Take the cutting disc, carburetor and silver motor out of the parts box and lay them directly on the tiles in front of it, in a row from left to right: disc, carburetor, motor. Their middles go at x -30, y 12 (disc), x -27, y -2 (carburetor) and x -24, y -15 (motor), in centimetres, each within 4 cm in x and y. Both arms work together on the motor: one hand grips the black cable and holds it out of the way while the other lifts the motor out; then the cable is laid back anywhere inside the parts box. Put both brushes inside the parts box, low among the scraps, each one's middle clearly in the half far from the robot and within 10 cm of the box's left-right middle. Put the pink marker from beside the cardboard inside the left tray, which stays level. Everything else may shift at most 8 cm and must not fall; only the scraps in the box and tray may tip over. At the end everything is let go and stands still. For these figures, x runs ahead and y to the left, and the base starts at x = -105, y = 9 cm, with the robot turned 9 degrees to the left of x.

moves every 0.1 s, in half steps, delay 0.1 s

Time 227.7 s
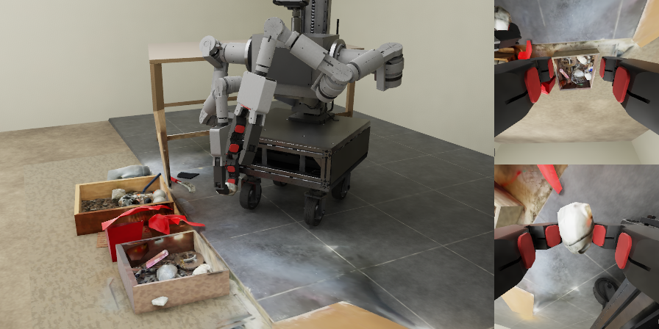C520 R480695701506599490536507593034e454628762 L494627628475596488537498407106e578561640 E500560

L495440499501500502500
L496482498501500490500
R503506501 L497494499502500492500
R501510502 L497494502
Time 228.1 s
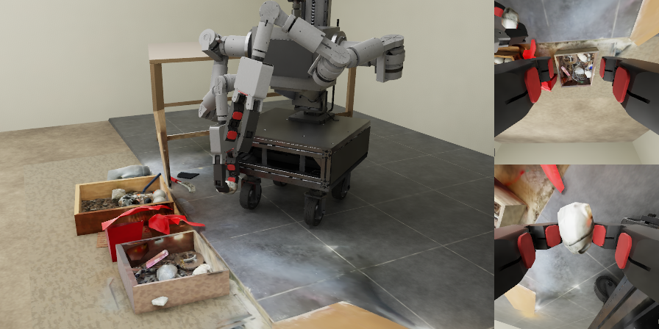C520 R480692700506599489537508593034e452622765 L492618628477597489536499407106e576548642 E500560

R498514501e499506505 L498496501e500504500
R498518501e499512505 Le500512500
R501514502e500516500 Le502518499
R500514500e500520496 Le502522499
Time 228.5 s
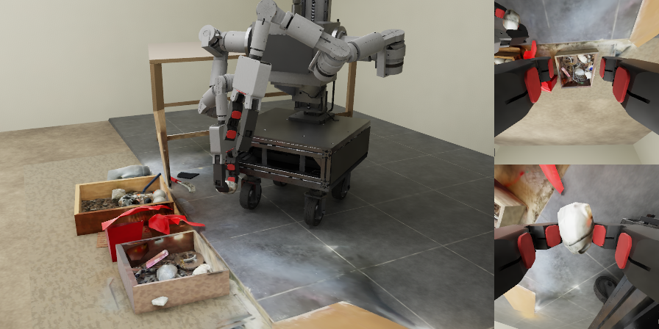C520 R480692700506599489537508593034e452618768 L492617628478597490537499407106e576543643 E500560

R500510500e501520495 Le502522499
R500506500e502518492 Le502522499
Re501518490 Le502522499
Re501518490 Le502522499
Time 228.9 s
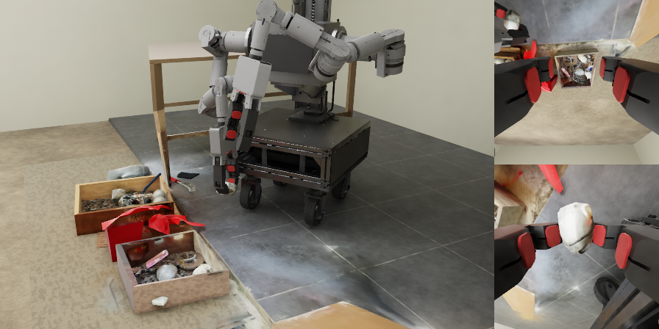C520 R480694700506599490537508593034e452618768 L492617628478597490536499407106e576543643 E500560

Re503518489 Le502524499
Re503518489 Le502524499
L500468500
L500436500
R500496500 L502422499498500504500
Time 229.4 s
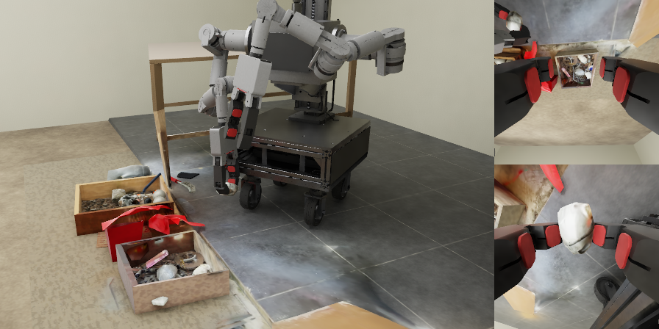C520 R480694700506599489536508593034e452616770 L493614629478597490536499407106e576541643 E500559

L500454500500500496500
R500506500 L497454499
R498512501 L500464500
R498516504 L499484498
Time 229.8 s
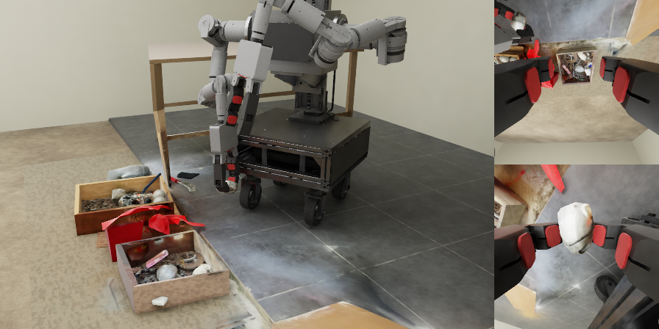C520 R480692700506599489537508593033e451608772 L492603629477597490536498407106e576531643 E500559

R501518502e500512504 L498494501e502512499
R500518500e501526497 Le502530499
R498520501e500534496 Le502538499
R499518503e500534496 Le503538498
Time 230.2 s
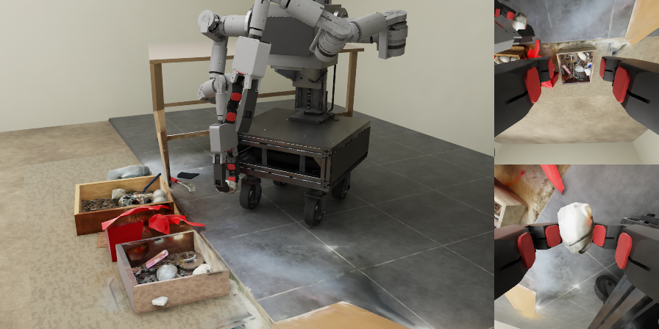C520 R480692700506599489537508593033e451603774 L492601629479597490536498407106e576526643 E500560

R500512500e500534493 Le502538499
R500506500e501532490 Le502538499
Re501532490 Le502538499
Re500532488 Le502538499
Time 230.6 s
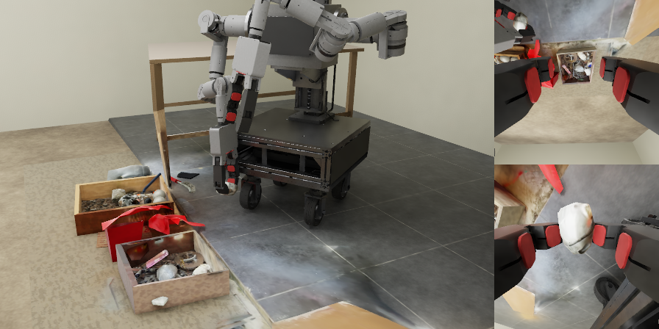C520 R480694700506599490537507593033e451604775 L492601629479597490536498407106e576526643 E500560

Re500532488 Le502538499
Re500532488 Le502538499
Re500532488 Le502538499
R501498497e500500500
R499496491498502497490e504502507
R498492485495504491490e511504515
R494490478492506491490e516508521
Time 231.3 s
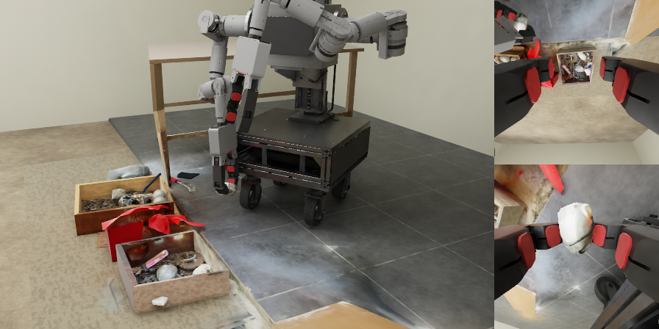C520 R479694700508599489537508592033e452604776 L492601629479597490536498407106e576526643 E500560

R487492477491510489490e524508526
R476494479491512489490e529510530
R464498486491514489490e533508534
R450506497491518492490e539508540
